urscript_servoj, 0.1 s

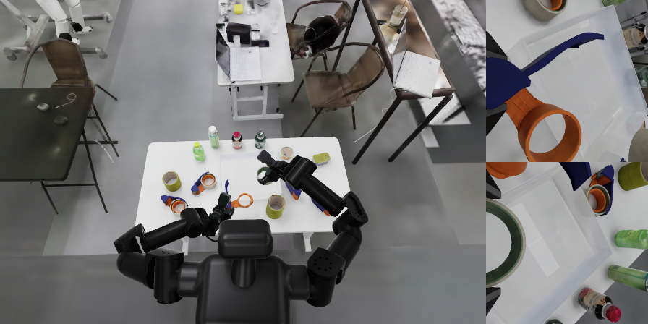R joints -59 -38 62 -97 -46 62 19, 539 -79 219, 33 48 -82, 86 -50 5, 86. L joints -27 51 -62 -124 75 33 51, 388 101 135, 65 -22 -73, -39 -92 -6, 43. Camera -100 -17 1474, 49 3 -87, 3 -100 -2
servoj([-1.0356, -0.6626, 1.0747, -1.6941, -0.8090, 1.0763, 0.3297]) # right
rq_move(48) # right
servoj([-0.4645, 0.8925, -1.0859, -2.1637, 1.3118, 0.5774, 0.8844]) # left
rq_move(152) # left

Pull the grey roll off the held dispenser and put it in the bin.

servoj([-1.0348, -0.6223, 1.1023, -1.5781, -0.7804, 1.0412, 0.3553]) # right
rq_move(146) # right
rq_move(255) # left
